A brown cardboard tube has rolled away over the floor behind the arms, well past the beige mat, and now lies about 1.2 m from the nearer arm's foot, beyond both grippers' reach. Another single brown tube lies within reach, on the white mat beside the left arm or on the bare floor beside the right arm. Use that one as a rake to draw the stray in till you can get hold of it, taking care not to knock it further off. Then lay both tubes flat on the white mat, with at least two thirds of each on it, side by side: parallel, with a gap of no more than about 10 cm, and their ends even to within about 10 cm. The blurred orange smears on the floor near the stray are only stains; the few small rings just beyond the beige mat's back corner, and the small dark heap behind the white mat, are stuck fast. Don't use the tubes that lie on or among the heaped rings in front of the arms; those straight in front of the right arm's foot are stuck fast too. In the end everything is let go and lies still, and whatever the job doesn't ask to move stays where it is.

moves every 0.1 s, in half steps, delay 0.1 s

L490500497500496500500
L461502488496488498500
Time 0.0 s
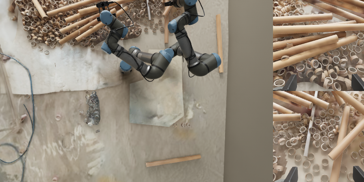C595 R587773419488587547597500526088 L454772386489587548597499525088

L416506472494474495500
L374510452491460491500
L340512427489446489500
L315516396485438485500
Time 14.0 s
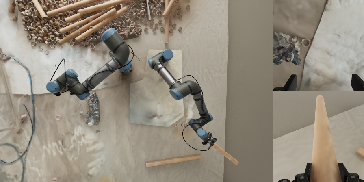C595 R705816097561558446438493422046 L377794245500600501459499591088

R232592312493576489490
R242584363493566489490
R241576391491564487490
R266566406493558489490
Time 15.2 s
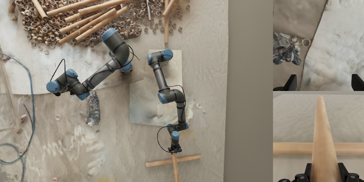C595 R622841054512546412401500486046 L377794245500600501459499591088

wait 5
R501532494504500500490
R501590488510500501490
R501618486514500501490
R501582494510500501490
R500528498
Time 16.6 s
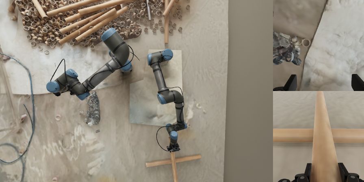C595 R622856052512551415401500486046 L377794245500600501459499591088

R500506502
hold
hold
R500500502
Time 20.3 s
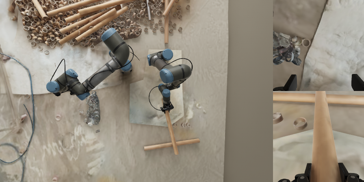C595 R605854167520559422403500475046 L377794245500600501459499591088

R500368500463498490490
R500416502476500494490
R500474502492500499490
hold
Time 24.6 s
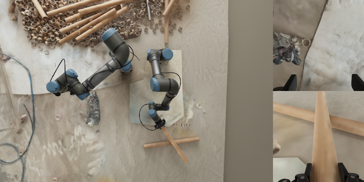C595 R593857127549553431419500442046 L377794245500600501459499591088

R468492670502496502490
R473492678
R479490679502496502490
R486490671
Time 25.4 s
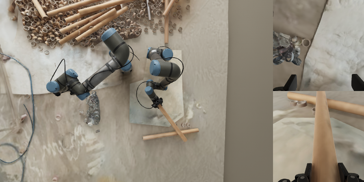C595 R586855186551556435421501439046 L377794245500600501459499591088

R500496526
R499496506
hold
hold
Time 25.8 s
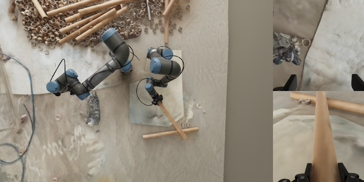C595 R586855192551556434421501439046 L377794245500600500459500591088

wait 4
L505502490498498498500
L520504460498490498500
L546508418498478496500
L576512375499466494500
L607516347499458492500
L641518328497450490500
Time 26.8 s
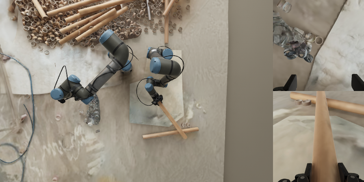C595 R586854192551556434421500439046 L387795229503600499446502584088

L675520324499444488500
L707522327499438488500
L734522341501436488500
L752522365501434486500
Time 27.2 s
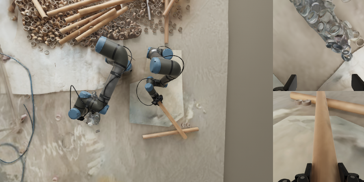C595 R586854192551556434421500439046 L420798197510600501420508559088

L763520392503434486500
L764520424503436486500
L757518454505440488500
L737518480505446490500
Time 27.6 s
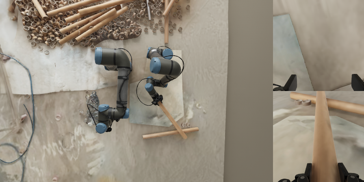C595 R586854192551556434421500439046 L467801178517598508404515522088

L709516500505452492500
L672512512505460494500
L627508516505470494500
L577506513502482496500
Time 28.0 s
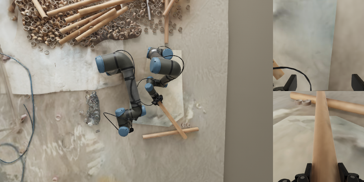C595 R586854192551556434421500439046 L504804178518597516402519494088

L534502505500492498500
L508502501
hold
hold
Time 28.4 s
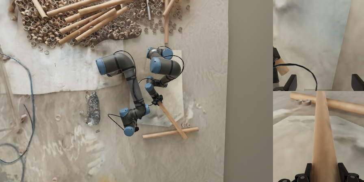C595 R586854192551556434421500439046 L511804179518597517403520488088

hold
L511500491500498500500
L543502468502492500500
L592506436502482498500
L643514411504474496500
L686528399505468494500
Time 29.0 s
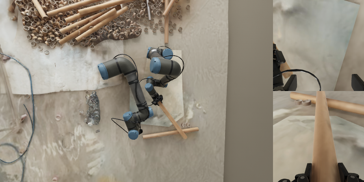C595 R586854192551556434421500439046 L521805171517597519404521482088

L722546400507466495500
L747566415506462497500
L761584438506462497500
L757596464506462497500
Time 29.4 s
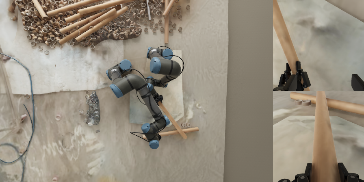C595 R586854192551556434421500439046 L562813154515595526411525462088

L738602488506466497500
L704596507506470497500
L657582517506476499500
L597554515504486498500
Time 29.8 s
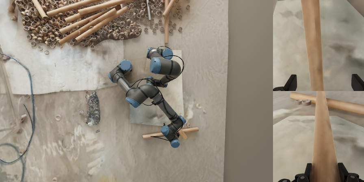C595 R586854192551556434421500439046 L604831152511594533421528445088

L541526508502494500500
L510506503
hold
hold
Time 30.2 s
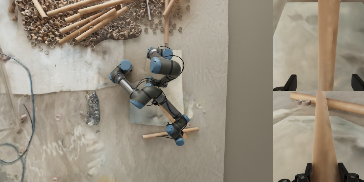C595 R586854192551556434421500439046 L612835153510593534424529442088

hold
L508534503
L519600508
L524660518
L518648520
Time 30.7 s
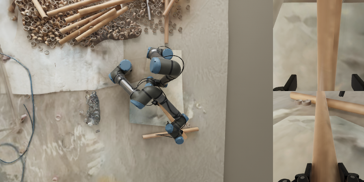C595 R586854192551556434421500439046 L614846154510594534424529442088

L507580513
L502522504
hold
hold
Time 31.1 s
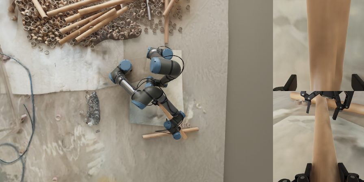C595 R586854192551556434421500439046 L616860156510594534424529442088

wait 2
L500500500500500500460
L500500500500500500460
L500500500500500500460
L500500500500500500460
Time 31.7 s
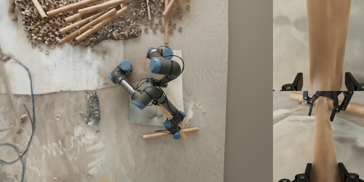C595 R586854192551556434421500439046 L616860156510593534424529442063

L500500500500500500466
L500500500500500500476
L500500500500500500476
L500500500500500500476
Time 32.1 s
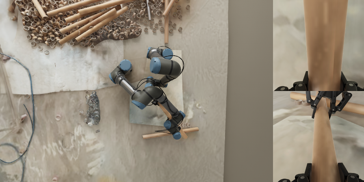C595 R586854192551556434421500439046 L616860156510593534424529442047

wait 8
R500500500500500502540
R500500500500500502540
R500500500500500500540
R502502502500498498531
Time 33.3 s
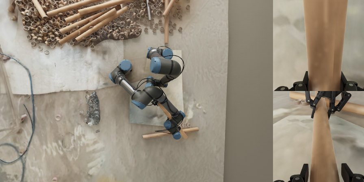C595 R586854191550556434421500439063 L616860156510593534424529442047

R502502502500498500519
R500500500500500500506
hold
hold
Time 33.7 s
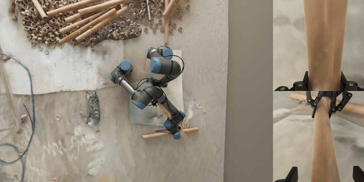C595 R586854192551556434421500439088 L616860156510593534424529442047

hold
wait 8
R520484506498500500500
R564444524492500497500
R614396551485500493500
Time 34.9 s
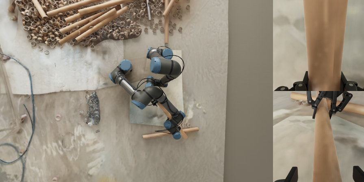C595 R589853193551555434421500439088 L616860156510593534424529442047

R637368577479500488500
R624374586479500484500
R582410568485498485500
R537458534493498491500
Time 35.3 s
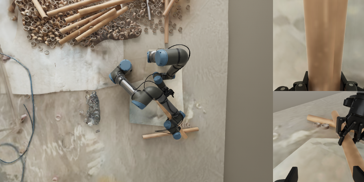C595 R611832206555543428421499439088 L616860156510593534424529442047

R507488509
R502498500
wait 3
L479490490500504500490
L423468467500512502490
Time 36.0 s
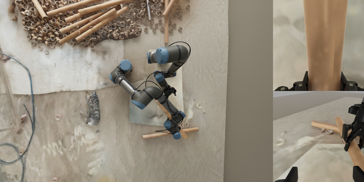C595 R613828208556540428421500438088 L616860156510593534424529442047

L335432438498526502490
L250400424498540504490
L318426451498530504490
L284420466498536504490
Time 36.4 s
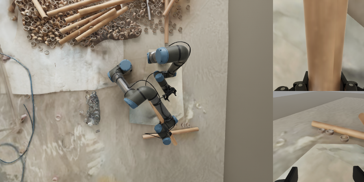C595 R613828208556540428421500438088 L586849146513594532415527455047

L226410486497546506490
L256420489498540504490
L257424519499540506490
L231426557499546506490
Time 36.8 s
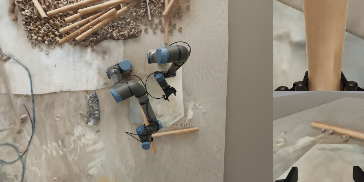C595 R613828208556540428421500438088 L544835143517595527406524476047

L260434554499542506490
L292444575500538504490
L298454598501540506490
L323458590500536504490
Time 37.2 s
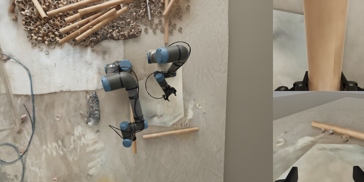C595 R613828208556540428421500438088 L502824155520595522402521502047

L370470584500528504490
L394480576500524502490
L394480580500524504490
L456490536500512502490
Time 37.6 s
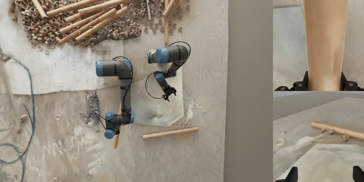C595 R613828208556540428421500438088 L475818171522596518404518521047

L489496509
hold
hold
hold
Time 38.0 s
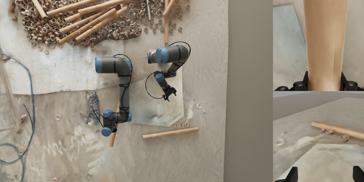C595 R613828208556540428421500438088 L472818174522596518404517524047

L490500499
L464506497500508500490
L424514497500516502490
L383522501500526504490
L346528512502534504490
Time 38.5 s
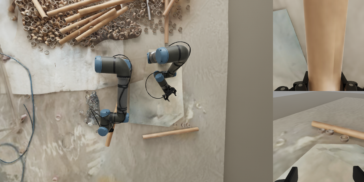C595 R613828208556540428421500438088 L463819174522596516406517530047

L315534525504540504490
L287540544504546504490
L269546569503550506490
L258550598503556506490
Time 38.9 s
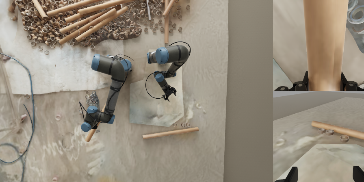C595 R613828208556540428421500438088 L428825180523597512417513554047

L255554628505558507490
L258558658506560505490
L270560685508558505490
L288560707506558503490
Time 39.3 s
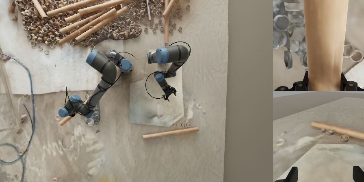C595 R613828208556540428421500438088 L384835204523597507442508581047

L312558723508556503490
L342556732506554503490
L372554731508550503490
L399550718506546503490
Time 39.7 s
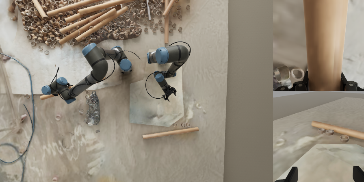C595 R613828208556540428421500438088 L350846245523597503473504596047

L425544696506540501490
L448536664504532500490
L468528626502522500490
L481518577502514500490
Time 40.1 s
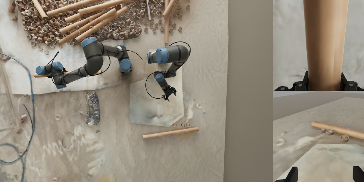C595 R613828208556540428421500438088 L337853280523597500497500600047

L493508533
L497502506
hold
hold
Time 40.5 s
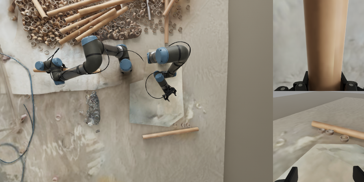C595 R613828208556540428421500438088 L336855286523597500502500600047

hold
L498534500
L498594500
L502618500500500502490
L504578502
L502524500
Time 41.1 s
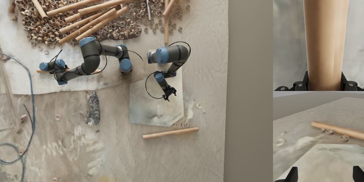C595 R613828208556540428421500438088 L335869286522598500502500600047

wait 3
L500502500
L500504500
hold
L500502500500500500540
L500500500500500500540
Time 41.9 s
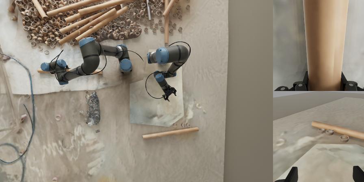C595 R613828208556540428421500438088 L336871287522598500502500600047

L500500500500500500540
L500500500500500500531
L500500500500500500520
L500500500500500500508
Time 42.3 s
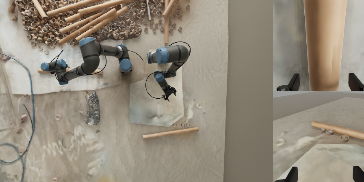C595 R613828208556540428421500438088 L336871287522598500502500600084

hold
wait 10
L513452487
L552344461
L594250443
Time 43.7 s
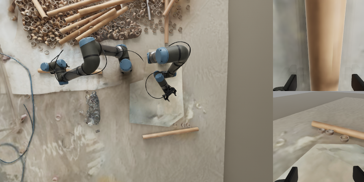C595 R613828208556540428421500438088 L337866285522598500502500600088

L574314459
L556378477
L523456492
L519464494
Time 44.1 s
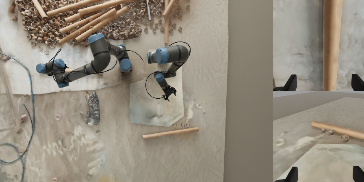C595 R613828208556540428421500438088 L350835279522598500502500600088

hold
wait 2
L499498488
L494498455500498502500
L493498407
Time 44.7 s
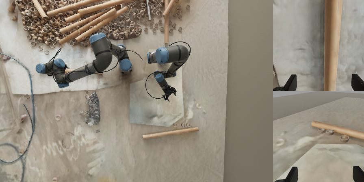C595 R613828208556540428421500438088 L351833277522598500502500600088

L494500355502498504500
L502500309501498506500
L518500267499498506500
L543500233499498506500
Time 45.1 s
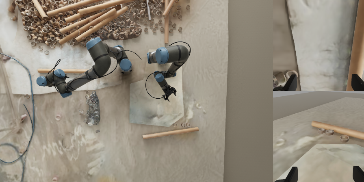C595 R613828208556540428421500438088 L350832249519598501500499600088

L574500208497498506500
L611502191497496506500
L581502303
L607502301498498502500
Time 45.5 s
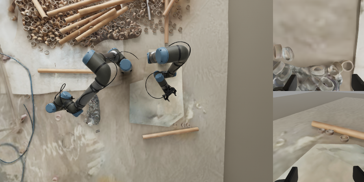C595 R613828208556540428421500438088 L364832198515599500498500600088

L650500275498498502500
L635500300
L656502318498496500500
L695502309496498500500
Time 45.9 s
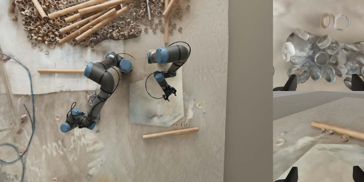C595 R613828208556540428421500438088 L387833162514599499497502600088

L676500334
L682502358496498498500
L714500359496496496500
L692502377
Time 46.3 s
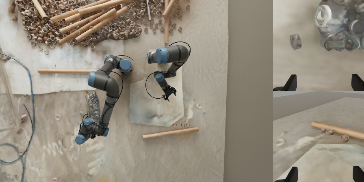C595 R613828208556540428421500438088 L421833133515599497496504600088

L684502407
L697502416498498496500
L754502403498496496500
L711502433499496494500
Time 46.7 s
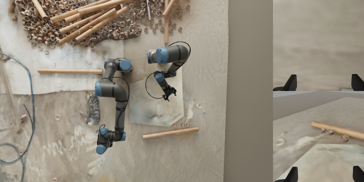C595 R613828208556540428421500438088 L460833113517598496494505600088

L661502457
L597502477
L541502492
L508500497
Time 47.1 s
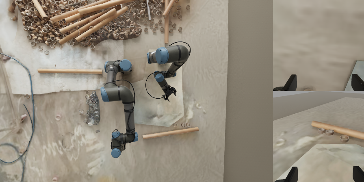C595 R613828208556540428421500438088 L487833105519598496493506600088

hold
hold
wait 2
L519502492
L573504471
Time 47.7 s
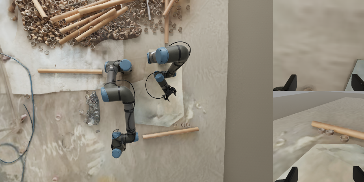C595 R613828208556540428421500438088 L487833105519598495493506600088

L652508442
L732514427500498500500
L794520429498496500500
L703516461
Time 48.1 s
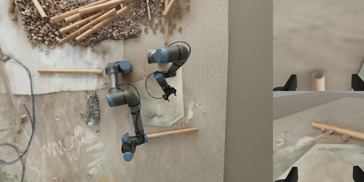C595 R613828208556540428421500438088 L517834095519598495492506599088

L727520477
L775526498500498500500
L745522501
L731526526
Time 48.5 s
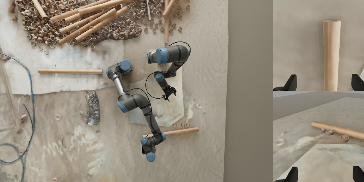C595 R613828208556540428421500438088 L565838091520598495490507599088

L743526545498498498500
L715524542
L674524551
L648518550
